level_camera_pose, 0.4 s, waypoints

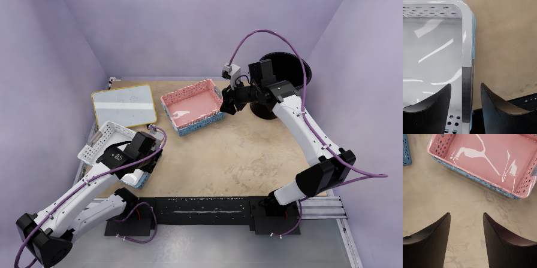R 96 589 457, -68 61 40, 58 11 81, 45. L -217 742 273, 8 88 47, 90 14 -40, 41. Camera 857, 0 87 48, 100 0 0
R524647364432561540558511581045 L446686318508588547590514460041

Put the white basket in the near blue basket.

R524647364432561540558511581044 L447681317509589545590513458041
